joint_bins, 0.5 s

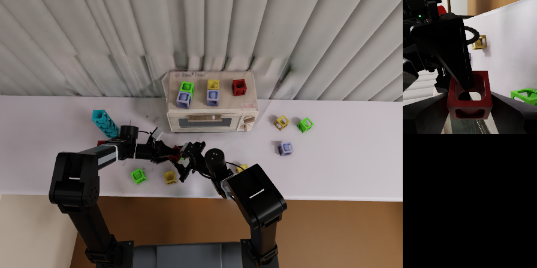R joints 27 112 35 60 -33 -3, 339 42 140, 45 85 -27, -86 49 12, 63. L joints -7 117 59 -15 72 -16, 340 48 138, 0 -96 -28, 1 28 -96, 44. Camera 56 -47 960, 41 -1 -91, -1 -100 0

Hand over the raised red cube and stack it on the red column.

108 93 101 112 113 120 194 129 127 128 127 128 130 74
